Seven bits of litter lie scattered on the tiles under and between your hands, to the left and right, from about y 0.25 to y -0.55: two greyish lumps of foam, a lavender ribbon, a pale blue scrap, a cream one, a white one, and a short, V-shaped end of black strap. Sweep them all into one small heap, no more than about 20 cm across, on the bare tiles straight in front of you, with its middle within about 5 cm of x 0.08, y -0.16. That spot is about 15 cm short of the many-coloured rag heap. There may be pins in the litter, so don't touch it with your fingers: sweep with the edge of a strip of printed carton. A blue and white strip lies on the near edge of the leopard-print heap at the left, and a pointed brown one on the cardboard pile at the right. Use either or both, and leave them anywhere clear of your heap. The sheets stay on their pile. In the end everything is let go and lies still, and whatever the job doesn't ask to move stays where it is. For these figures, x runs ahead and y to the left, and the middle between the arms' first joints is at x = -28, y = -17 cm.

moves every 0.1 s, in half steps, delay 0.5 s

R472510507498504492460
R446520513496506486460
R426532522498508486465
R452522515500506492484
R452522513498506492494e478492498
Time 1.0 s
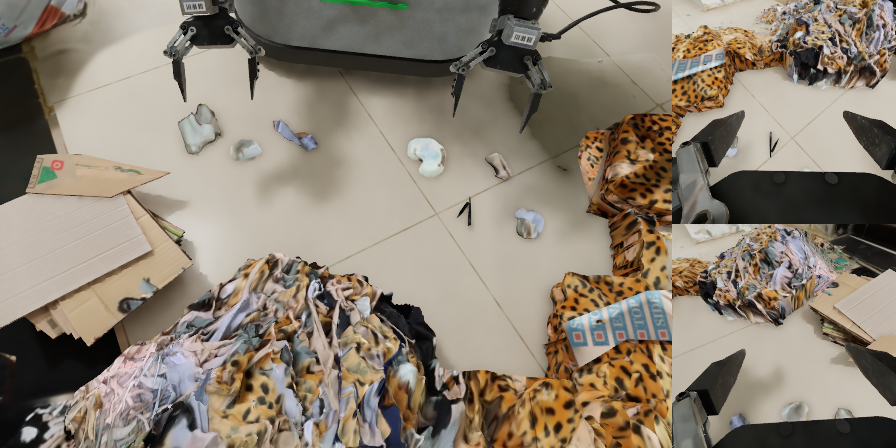C566 R454638350509563423400507494097e443561501 L559633343477559422403495524102e601562486

R446522513496506484500e474492497
R428534522498508486500
R454522515498506492500
R454522513498504492500
R444522509496506486500
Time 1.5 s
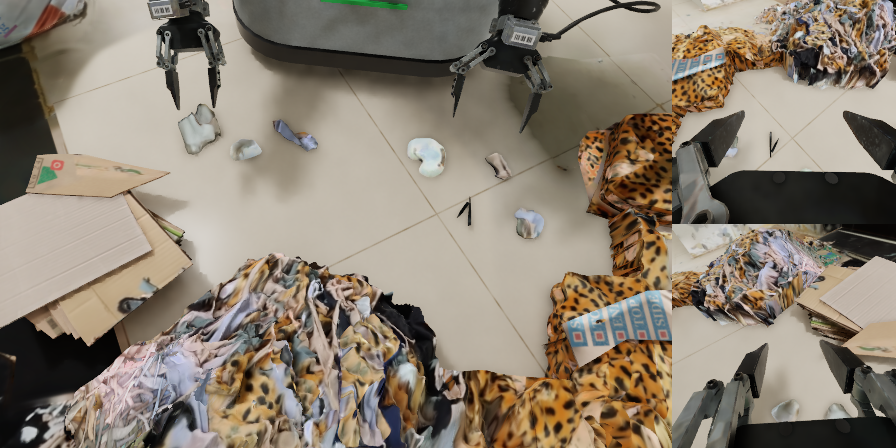C566 R441642353513559420402520499056e441560501 L559633343477559422403495524102e601562486

R424532514496510486500
R454520509498506492500
R454522509498506490500
R444522505494506482500
R432530509496508486500
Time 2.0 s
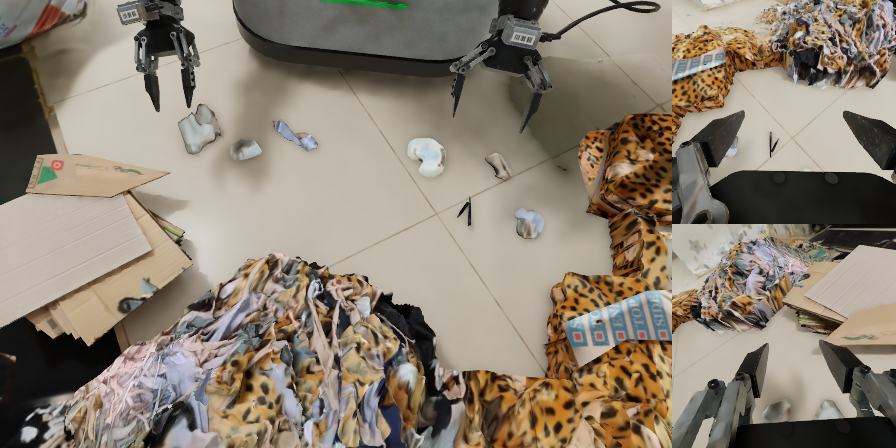C566 R428648357515554417405532503056e438560500 L559633343477559422403495524102e601562486

R432530509496510484500
R434532507494512478500
R450524505498508486500
R456522505498508486500
R454520501493510476500
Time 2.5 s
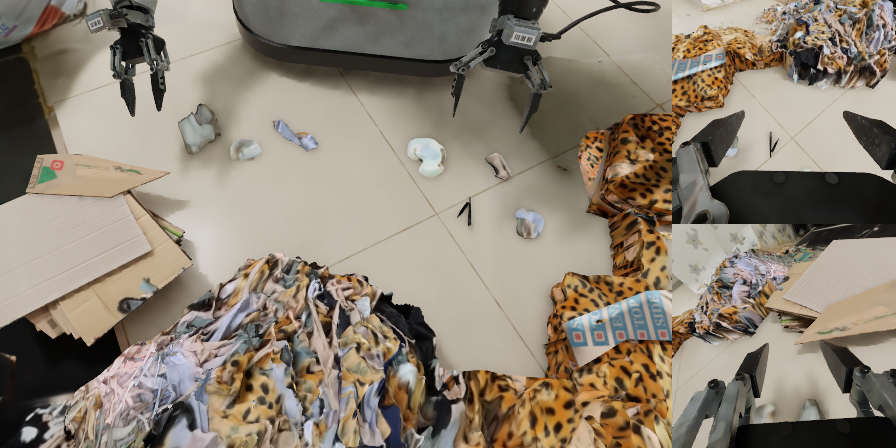C566 R415654359517548414411544507056e435564496 L559633343477559422403495524102e601562486

R448528503493514474500
R452528501493514476500
R460526501493512474500
R464522499493512474500
R468520499493514474500
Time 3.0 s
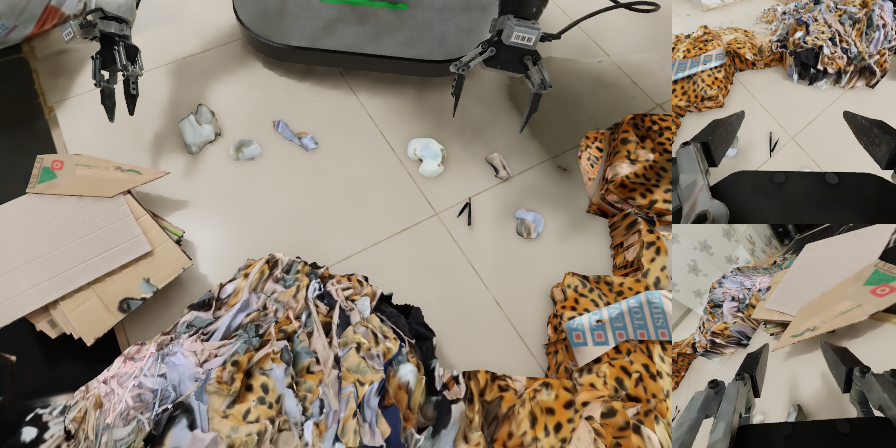C566 R404659360518541411420559511056e434569490 L559633343477559422403495524102e601562486

R474518497491514474500
R478516496491514474500
R478516496493514474500
R482512496493512474500
R484510496491512474500
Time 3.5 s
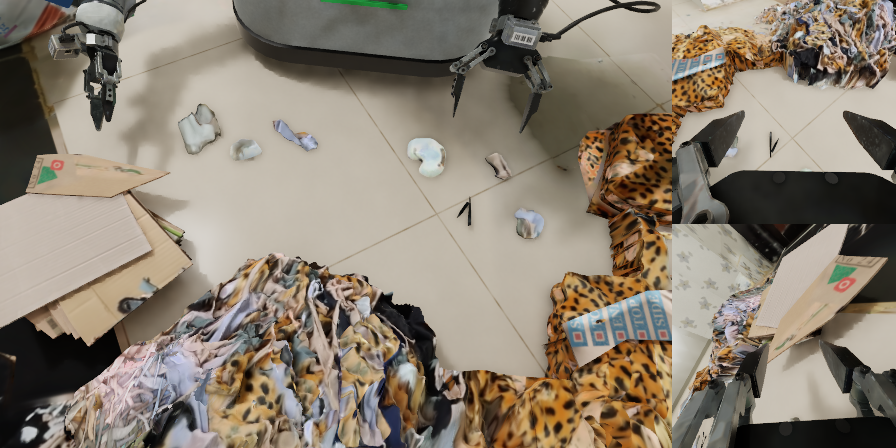C566 R394665360516531406438577515056e433576482 L559633343477559422403495524102e601562486

R486510496491514474500
R488512496493514474500
R490510496493512474500
R488508494491512474500
R490508494491512474500
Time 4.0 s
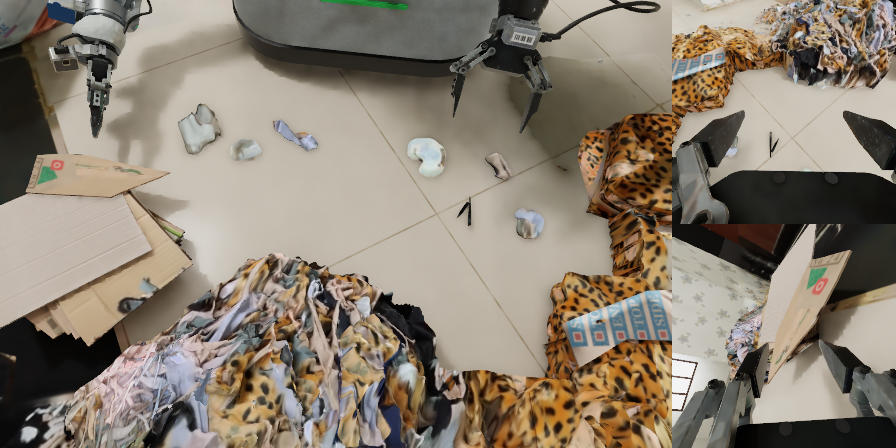C566 R390668359512520403461591514056e435582474 L559633343477559422403495524102e601562486

R490510494491514474500
R490510492491514474500
R492510492493512474500
R494504494496508486500
R496502498
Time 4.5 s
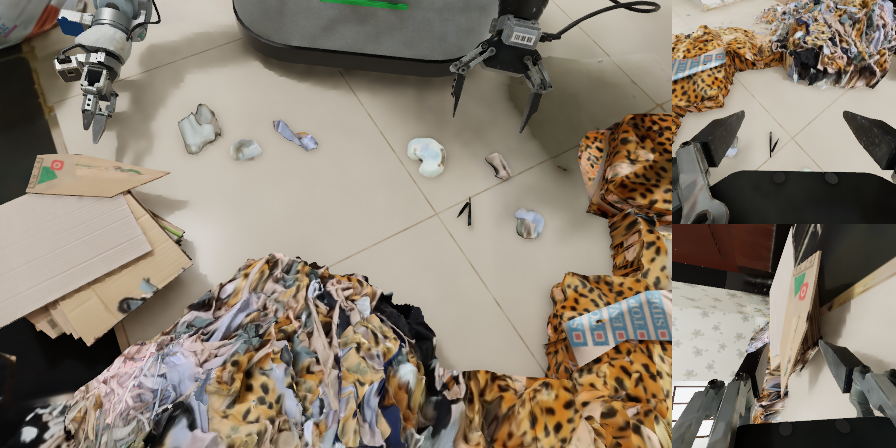C566 R387671358504511401488599510056e438586468 L559633343477559422403495524102e601562486

Re492498500
hold
hold
R500502504
hold
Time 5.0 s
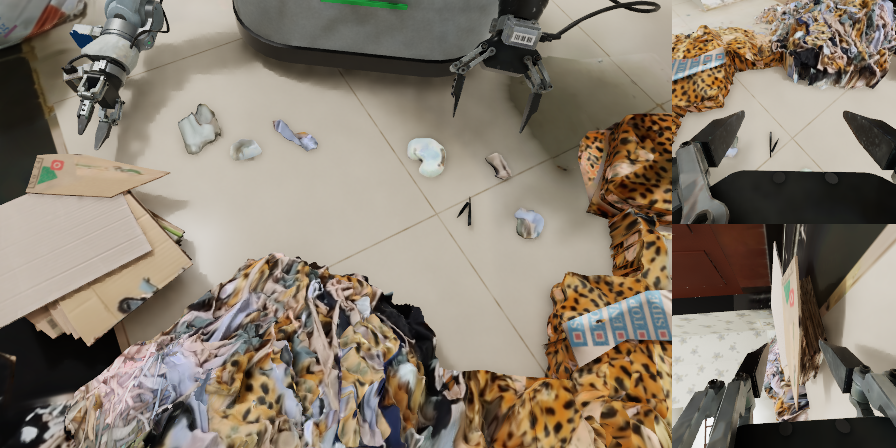C566 R386673357498507400502600507056e440589464 L559633343477559422403495524102e601562486

hold
hold
hold
hold
hold
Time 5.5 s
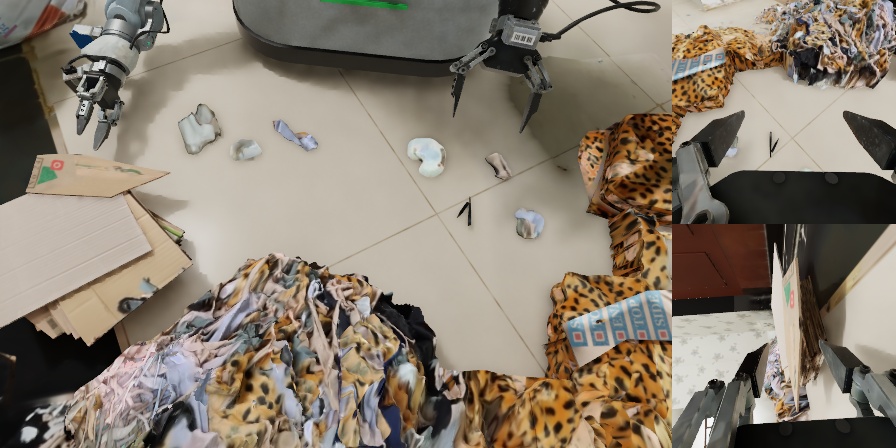C566 R386673357498507400502600507056e439588464 L559633343477559422403495524102e601562486

R497500470
R495500440
R495494448
R495490462498500500484
R497492466500500498484
R497488472500500500460e490498496
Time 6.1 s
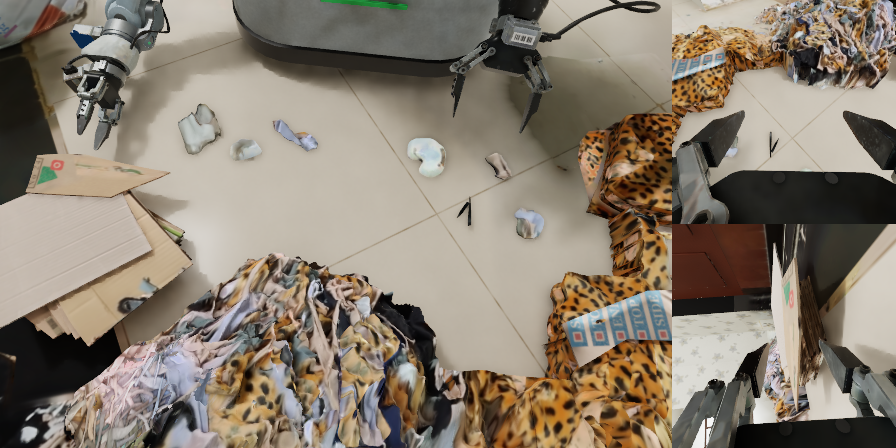C566 R386674356498507400502600507056e439589463 L559633343477559422403495524102e601562486

R500492486498500500460e490496500
R506502498500498500469
R504502500500498500489
R500498496
R500500496
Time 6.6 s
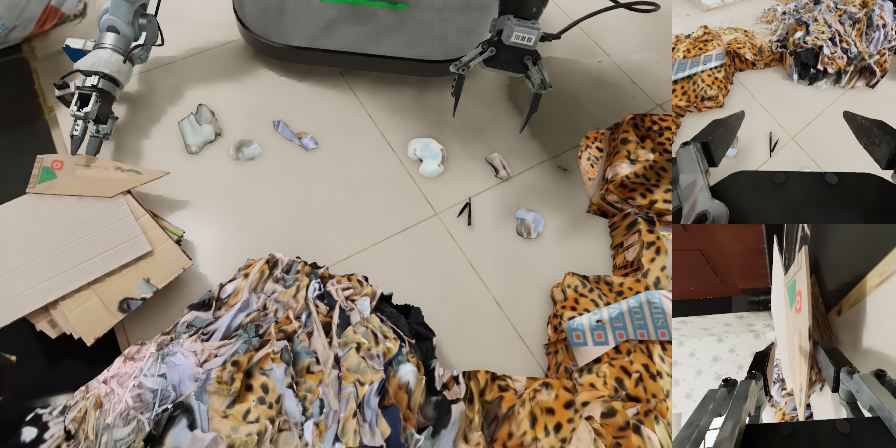C566 R385672346497506400502600506021e438590459 L559633343477559422403495524102e601562486

hold
R502478504
R502456512
R503424532516500498497
R505404546532500497497
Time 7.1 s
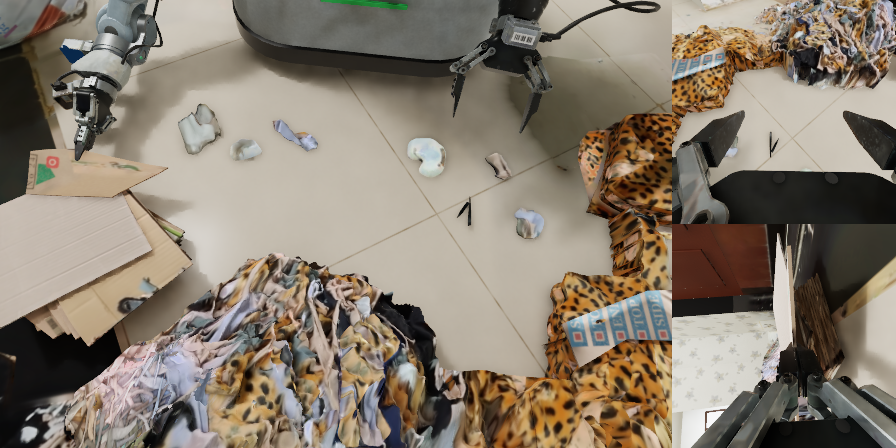C566 R385672346498506400502600506003e437589461 L559633343477559422403495524102e601562486

R505416528516498502497e506440600
R504454504e489474532
R508498500
R504502502
hold
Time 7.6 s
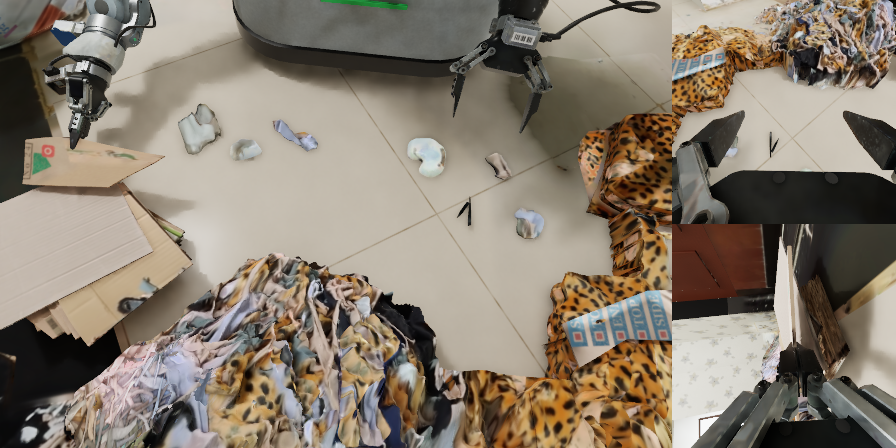C566 R385660353498520402504598520003e440583474 L559633343477559422403495524102e601562486

hold
hold
R511498530510492506504
R523496556520482514500
R515496544514484512500
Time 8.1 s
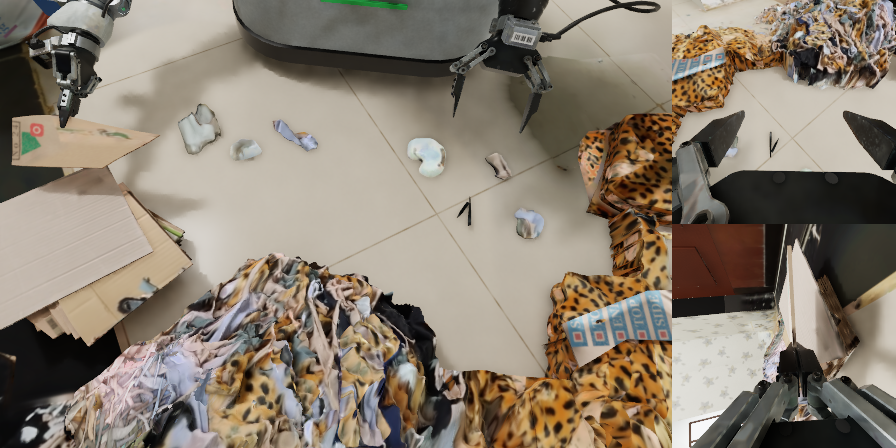C566 R386656353499520402503598520003e439576484 L559633343477559422403495524102e601562486

R517496542512484512500e463450535
R527498555518478516500e457434543
R521500542514484512500
R521504540516486512500
R525504549520480516500
R523504556522476520500e459432527
R523508550524474519500e454434519
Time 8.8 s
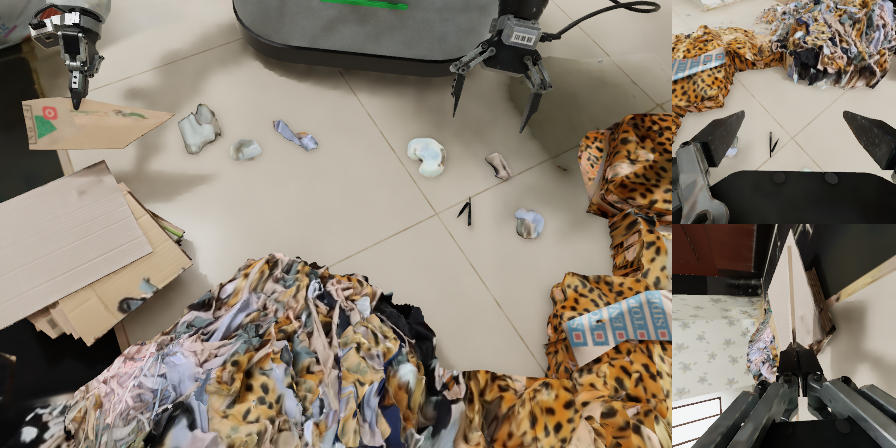C566 R391656366511536407487593534003e433565493 L559633343477559422403495524102e601562486

R527512545524474517500
R525512541522476518500
R521512536522474520500
R517512530522474520500
R515512526522476518500
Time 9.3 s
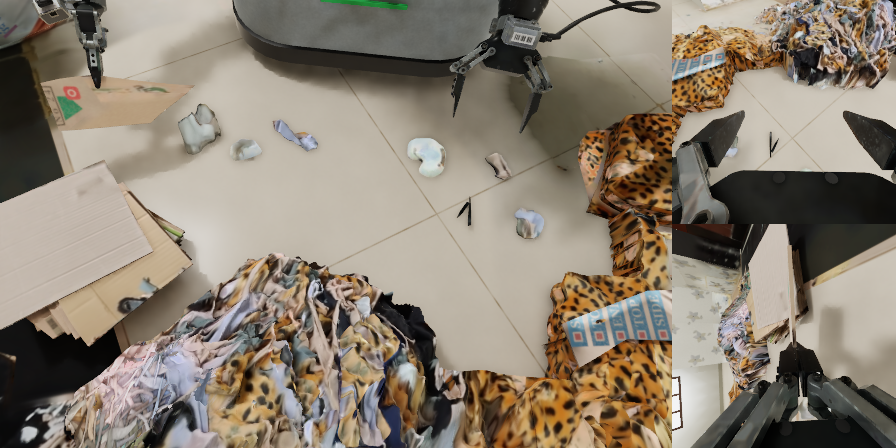C566 R397658379520555419466581547003e425552499 L559633343477559422403495524102e601562486

R517514524524476517500e454460485
R514516520522474520500e450462479
R516516518522474520500
R514518516524476517500
R514516510522474518500
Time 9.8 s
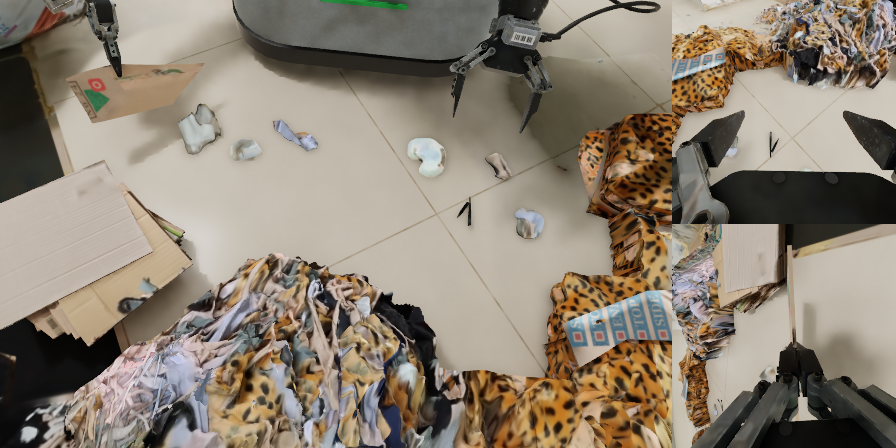C566 R402663388525575438442563552003e416541499 L559633343477559422403495524102e601562486

R510514504520474518500e441478451
R510514504522474518500e435476441
R508514504522474518500
R510514502522476518500
R506512498522474518500e442488421
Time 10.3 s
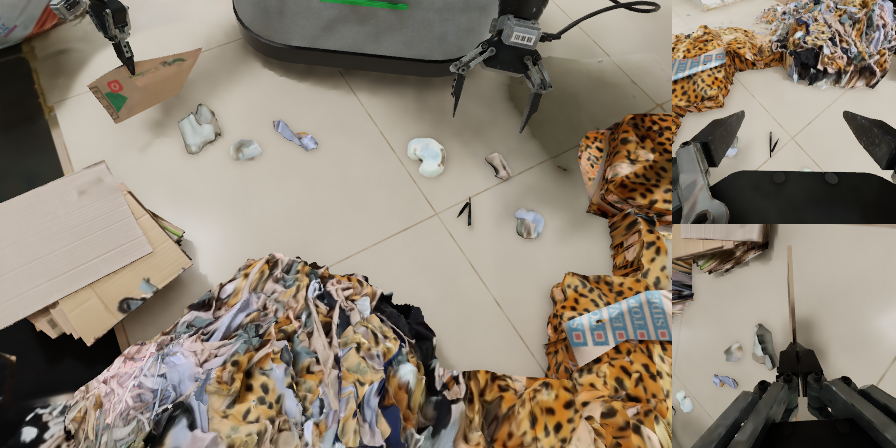C566 R404668393522590461422540548003e405535492 L559633343477559422403495524102e601562486

R506508494522474518500e436482407
R502508496522474520500
R508510498522474518500
R506514492510484510500e477508442
R504514488e479492454
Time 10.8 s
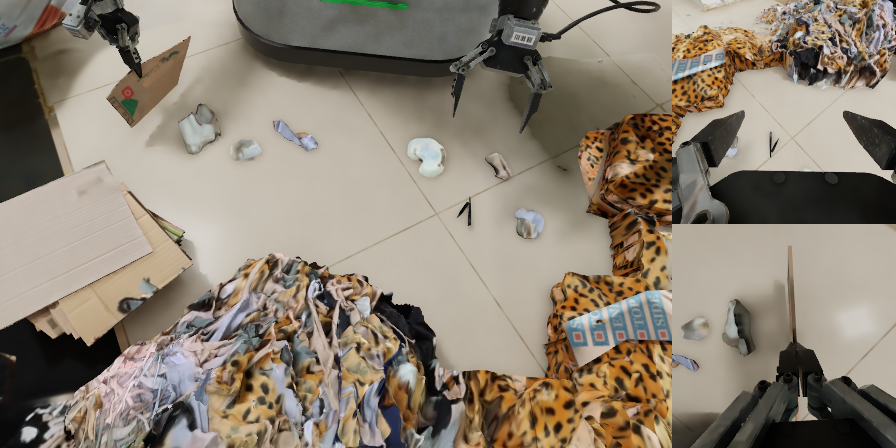C566 R405671395512598486408516535003e393533478 L559633343477559422403495524102e601562486

R494516500
R498514500
R498512498e491498476
R498514498e487494470
R494514498
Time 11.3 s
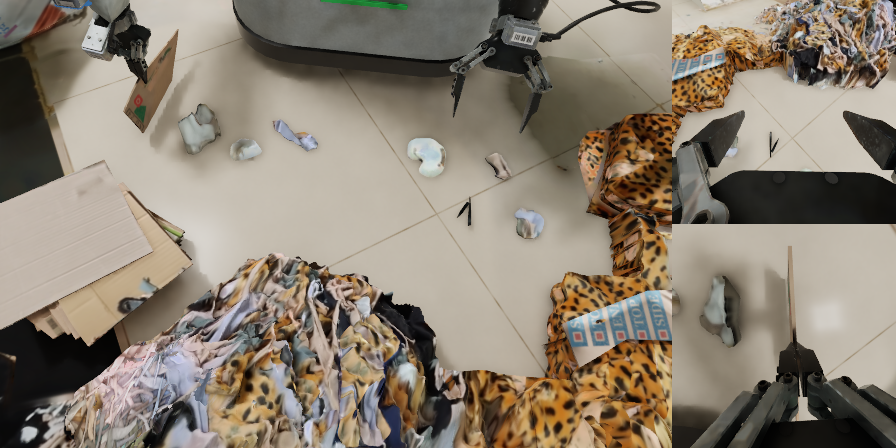C566 R406675394503600498403504523003e385533463 L559633343477559422403495524102e601562486

R498508498
R500500500
R500500500
R498492498
R496490498
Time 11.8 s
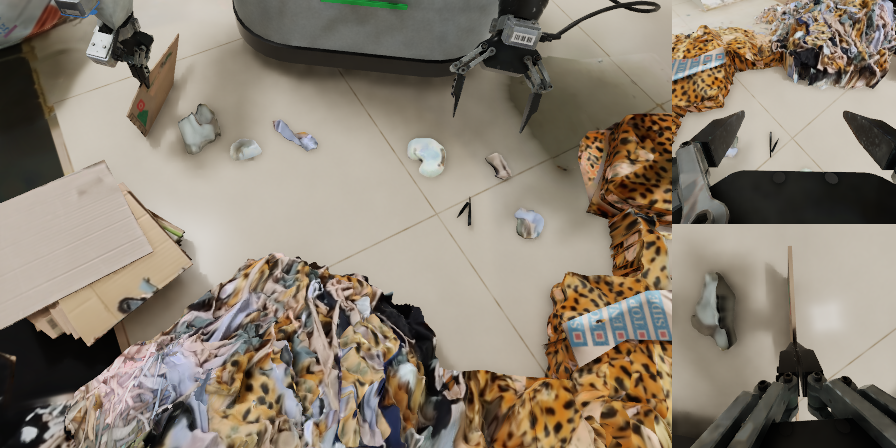C566 R406677394504600498403504523003e383533459 L559633343477559422403495524102e601562486

R496494496e496492496
hold
hold
R498498498
R498498498
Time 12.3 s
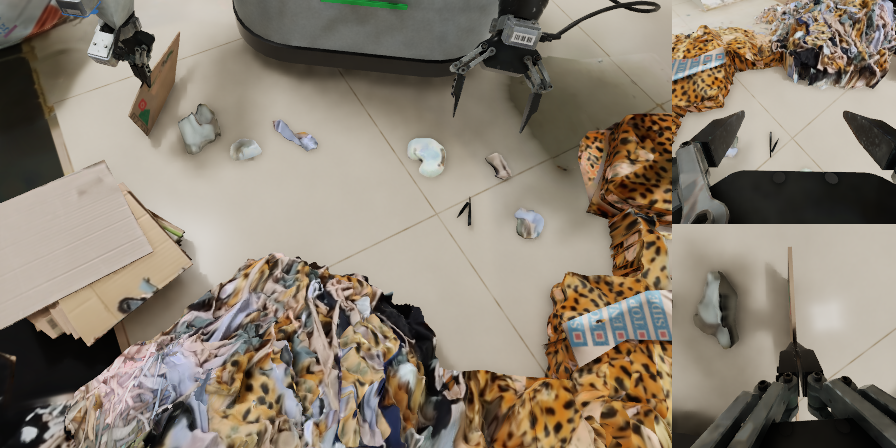C566 R406676394504600498403504523003e383532459 L559633343477559422403495524102e601562486

hold
hold
hold
hold
hold
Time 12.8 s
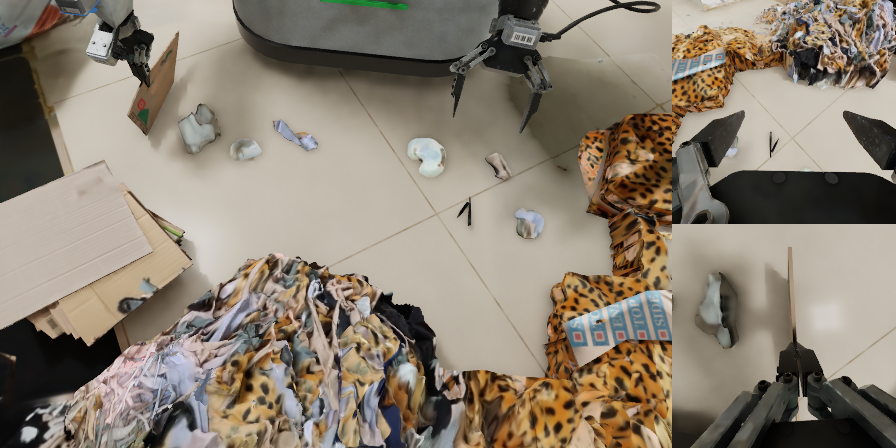C566 R406676394503600498403504523003e382532458 L559633343477559422403495524102e601562486

hold
hold
hold
R500502500
R500504500
R500506500
R498508500e494494484
R498508500e492492480
R498506498
R502504498
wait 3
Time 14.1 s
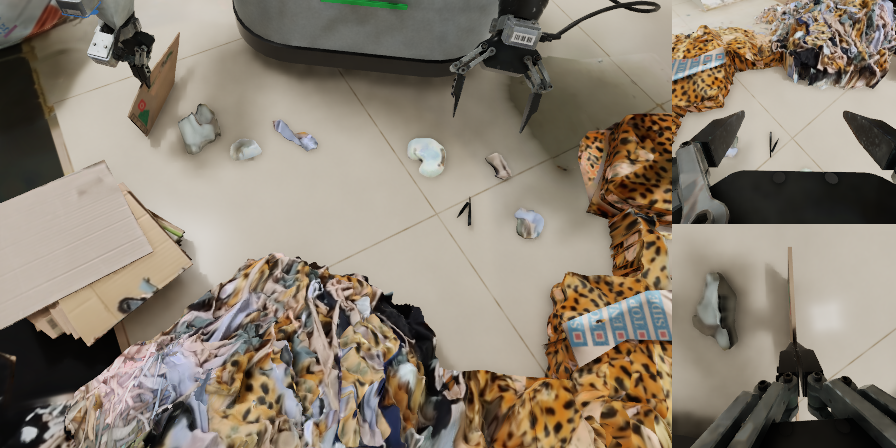C566 R406677394503600498403503523003e382532457 L559633343477559422403495524102e601562486

R504500498
R506496498500502498500
R526498489500504498500
R540500479500506500500 Le522496492
R563500473498506496500e514544500 Le526496489
R569498469e514546492
R571498468500502498500
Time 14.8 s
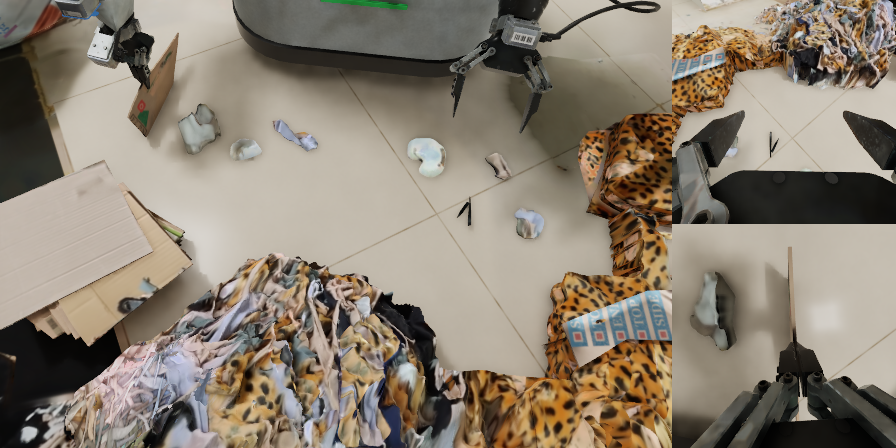C566 R406677394504600499403504524003e382533456 L559633343477559422403495524102e601562486

R575498468
R573498466
R571498470e515546476
R571498472e513542470 Le518498492
R573498472 Le518498492
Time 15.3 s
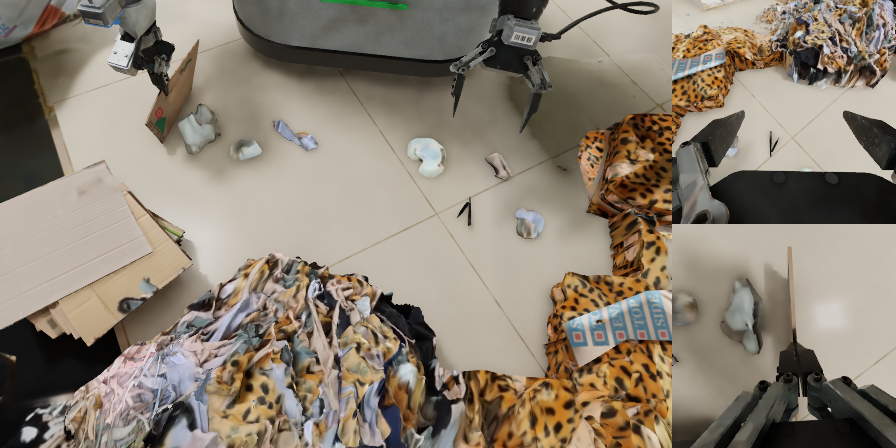C566 R421677388503600499404504528003e386543456 L559633343477559422403495524102e604561485

R576498476
R576498478498506498500
R574498478498512500500e531550473
R576500480500512498500e531548469
R572498478500516498500
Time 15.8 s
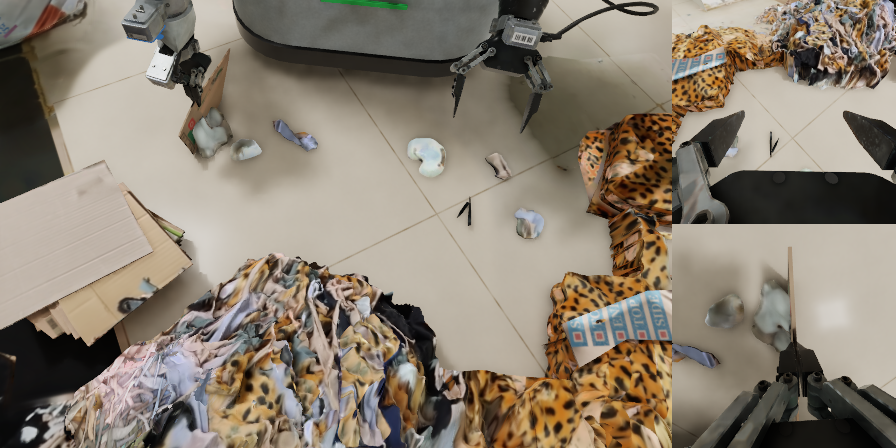C566 R438677382504600499404504529003e393557453 L559633343477559422403495524102e605561484

R574500480500524498500
R562500485500520498500
R562500481500522498500
R564500477500530500500
R548500481498518500500
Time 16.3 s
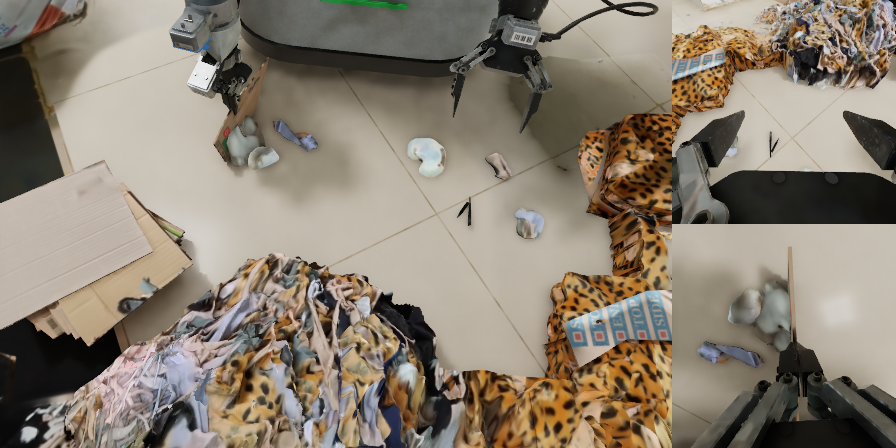C566 R456677378503600498409504541003e404571450 L559633343477559422403495524102e605561484

R542500477498516500500
R549500469500526500500e555538471
R551498471500520498500e543530471
R541500465500514500500 L494490494504504506460
R547502457500514500500 L488482488510508512460
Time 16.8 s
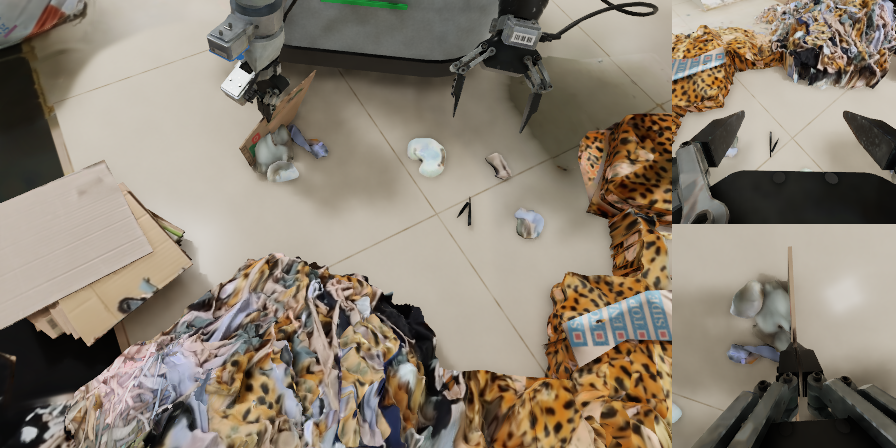C566 R470677375503600497419504559003e418584447 L559633343477559422403495524102e606561484

R555500451498514500500 L490474482510508512460
R549500447498508500500 L482478484508508512460
R547500441 L474484491510508512465
R539500441500498502500e527508429 L474490495510508512478
R523500464e503500444 L484490494504504508492e524504478
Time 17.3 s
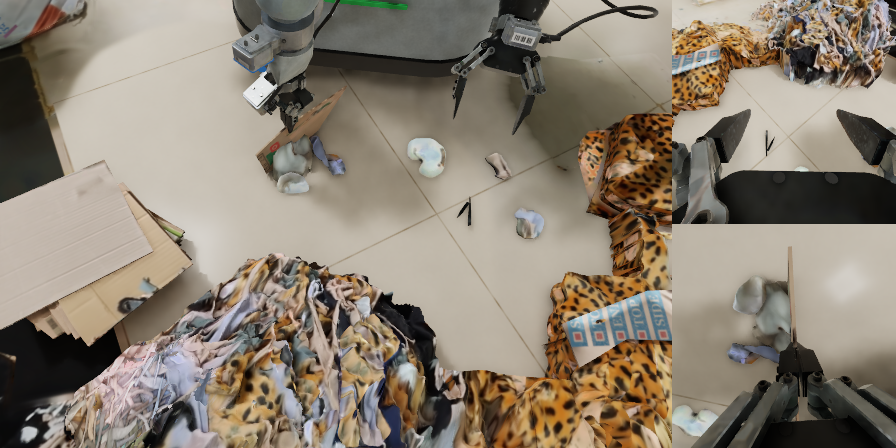C566 R481677368503600497430504571003e429590440 L558632342472561426404489527071e607562482

R513500470498494502500 L478494496508506510500e529506471
R513500474500494500500 L464496501512510514500
R513498476500494500500 L472494495508508510500
R502490490498496496500e470488479 L484498496506506508500
R494486504496496494500e452482489 L488500500506504506500e535496469
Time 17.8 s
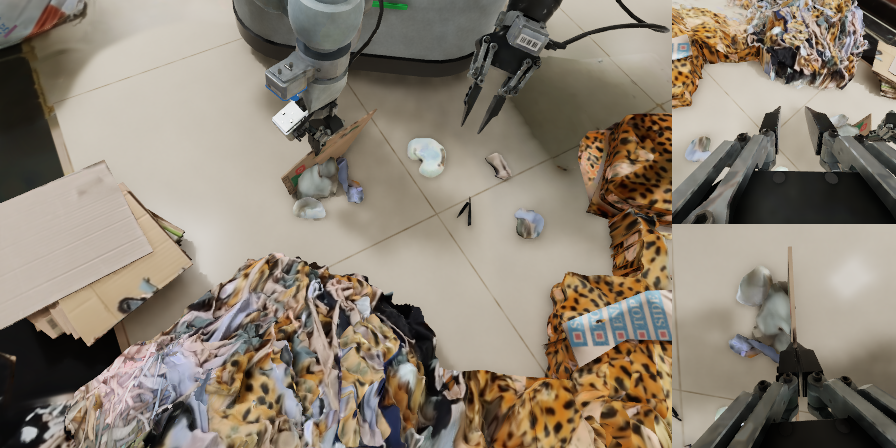C566 R491676356503600497432504573003e438594429 L553629340462563433408476530025e611565477

R486484500494496496500 L494502500506502504500e543490467
R498484504496496494500 L490500500504504504500
R498488506498496494500 L490500500504504504500
R496488504498498494500e466486495 L490502502504504504500e529492473
R496488504498498494500e464482491 L492502500504504504500e537488469
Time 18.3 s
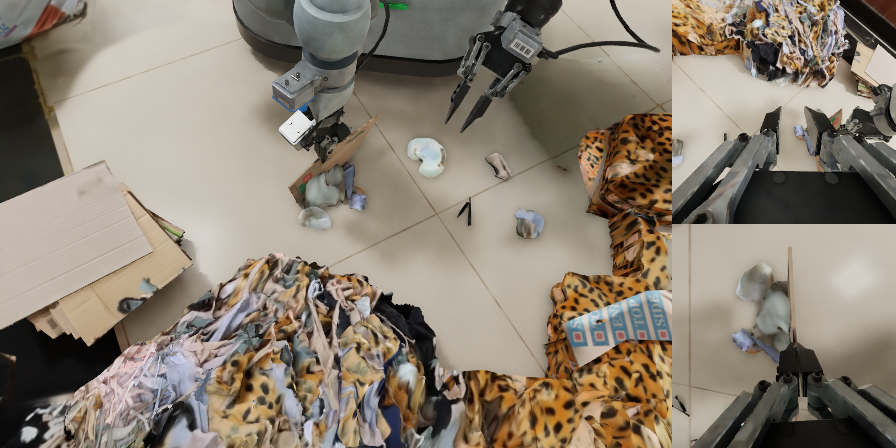C566 R492676354505600497429506571003e436593423 L546628340451564441413465533025e616566470

R494488498 L494504502504504502500
R500494498
R502498496 Le510494494
R502498496 Le510494494
R502498496
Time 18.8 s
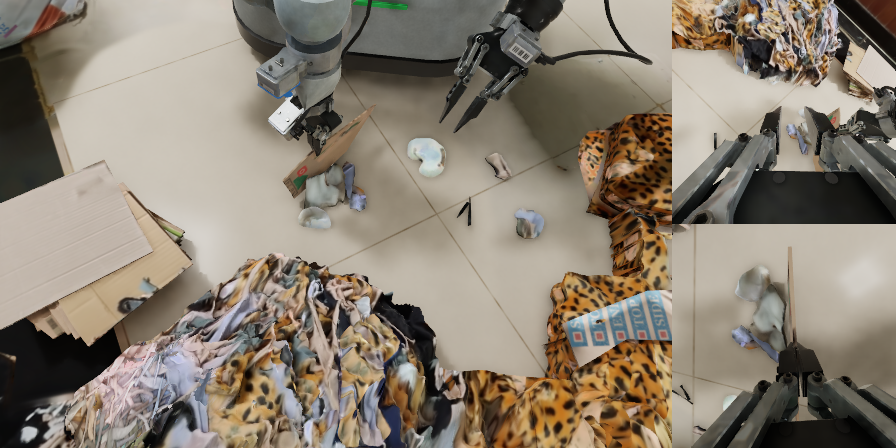C566 R491673355510599495428510569003e428590424 L543628339447564445415460535025e623565465

R502498496
R502498496
R502500498
R500470500496494488500 L490500500506504508500
R496440500492490478500 L480498500510508514500
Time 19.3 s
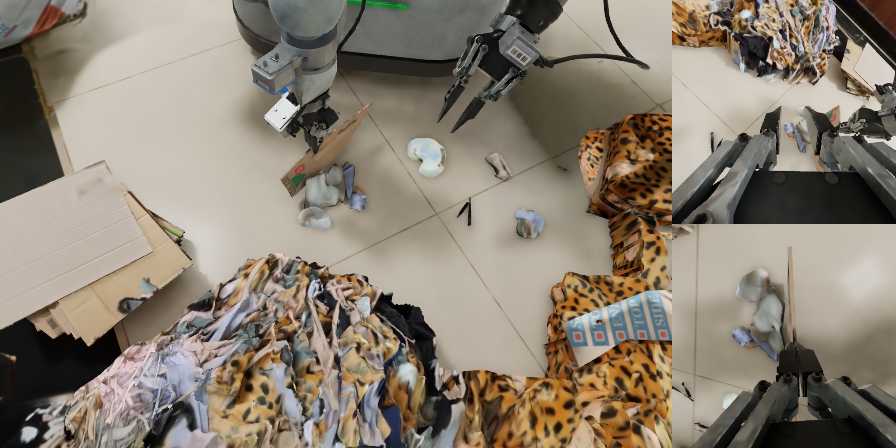C566 R490672355510599495428511569003e425589424 L543628340446564446416459535025e626564462

R488436498492492480500 L484498496510506512500e535492453
R500434492489490476500 L482500498512508514500e545484441
R506430484487488472500e432452511 L478502502514512516500
R498456486492494484500e450462499 L488504498510508510500
R500462480492492482500 L490502498510508510500e533484449
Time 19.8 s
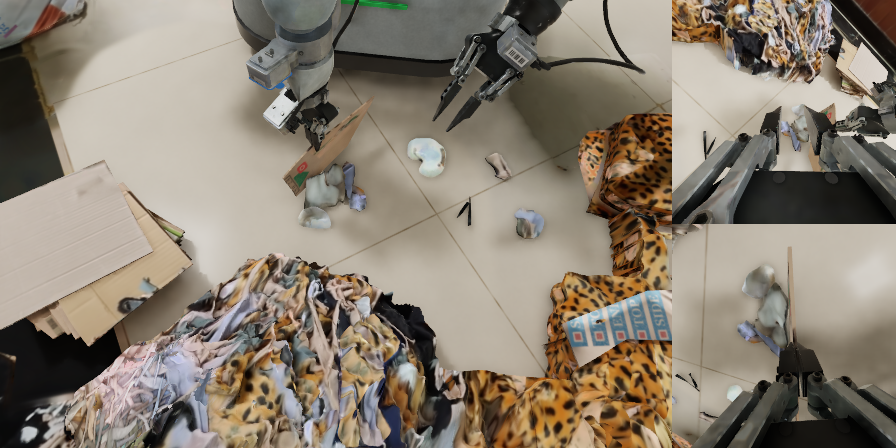C566 R490665355520598492427520565003e419585425 L540628340440563451420451535025e628564458

R512454480491486470500 L480500502514512518500e541478433
R499454474487488470500 L484504498514512518500
R501462476487488470500 L486506500516512518500
R504470482489486470500 L488504500518512518500e521490438
R500476480489488470500 L490504496518512518500e525486429
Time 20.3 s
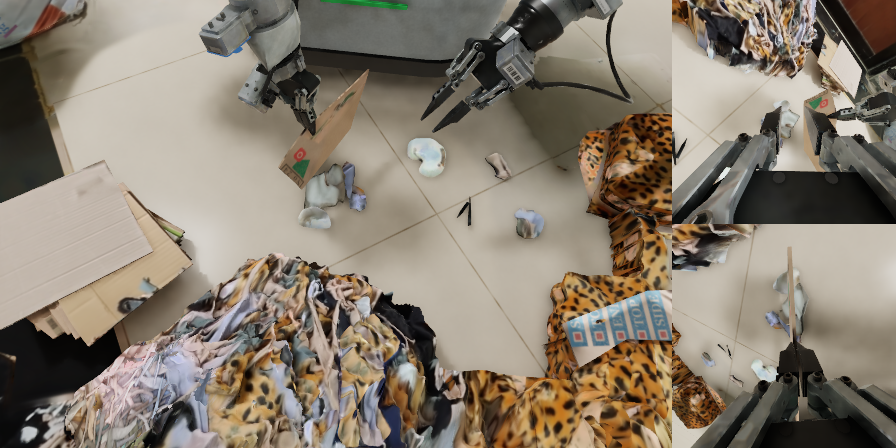C566 R494653352540591488427539556003e407577429 L535628340429559462430438535025e633563448

R498482484489488470500 L492506498516512518500
R498486486491488472500 L492506500516512518500
R496490486491488472500e478474488 L494506498518512518500e503500442
R496490486489488470500e478474480 L492504496518512520500e503498434
R492498488489488472500 L496508498516512518500
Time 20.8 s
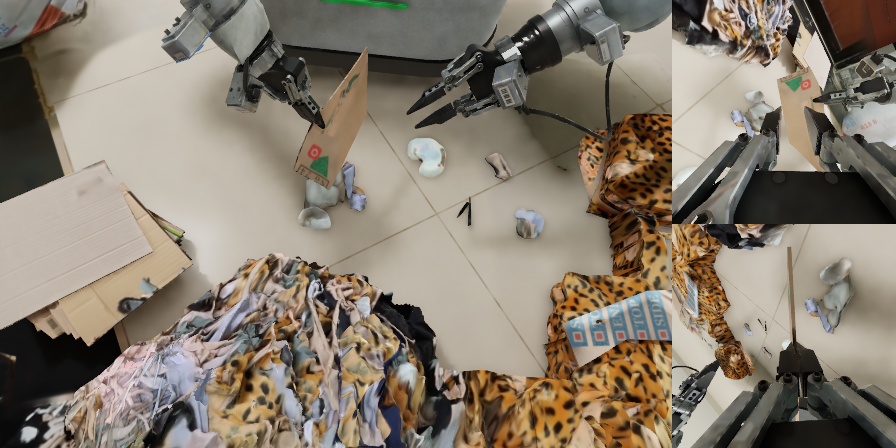C566 R498642345567573486437566541003e398569433 L530627340415549480447422532025e639561433

R498500490491488470500 L496508498518510518500
R494502492491486472500e472446417 L494506498518510518500e495496430
R492504494489486474500 L494506498516512518500e494490420
R492506492489486474500 L496510498516514518500
R498504492491486472500e516496426 L496510496518512518500
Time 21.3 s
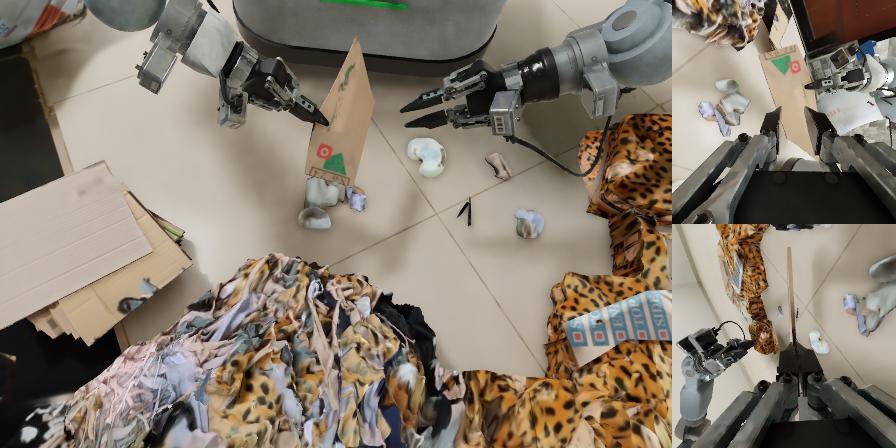C566 R502635341589545489459588524003e393561427 L526628341405532499468408522025e638562416

R496504490489486474500 L494510498518512518500
R496504490489486474500 L496510500518512516500
R498502488489488470500e547528435 L494510500518512516500e462502425
R498502486489488470500 L496508498516512518500
R494512492494492488500 L498512498508508508500
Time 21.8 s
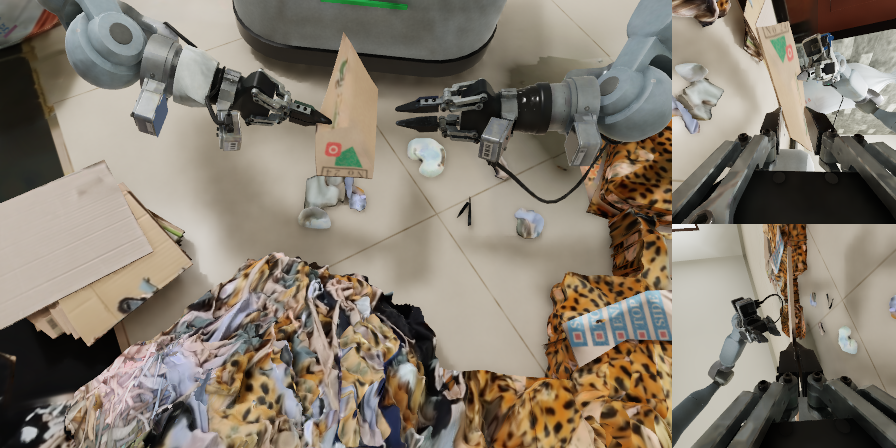C566 R504631340598519497481598512003e392557412 L523627341402514512487401511025e634563401

R494514492 L502512496e492496482
R496504498 L504502498
hold
hold
hold
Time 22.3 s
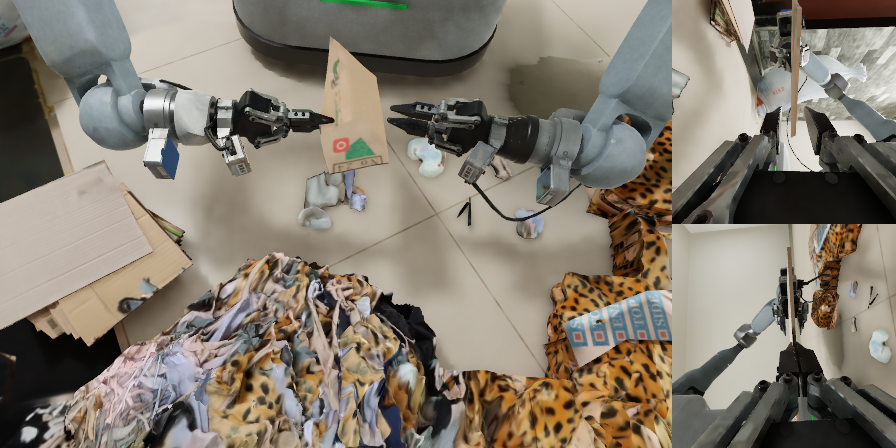C566 R505629338600495508505600502003e401562399 L520628342403497523503400498025e627565387

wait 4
L484496504500498500500
L470492509500496498500
L464490513500498500494
Re499482476 L466492511500500502494e500488482
Re499478472 L476498507500500502489e497484472
L486502510500502498492
